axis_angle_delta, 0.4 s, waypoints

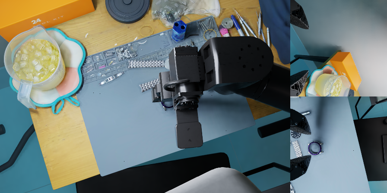R 328 -73 50, 0 1 -100, 7 100 1, 49. L 376 446 167, 75 -29 -59, -38 -92 -3, 92. Camera 192 19 962, 16 -3 -99, -17 -99 0

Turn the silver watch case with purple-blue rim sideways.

right position: 0.2 0.7 -1.4; rotation: -0.15 0.02 0.99 3.6; gripper: 4.9
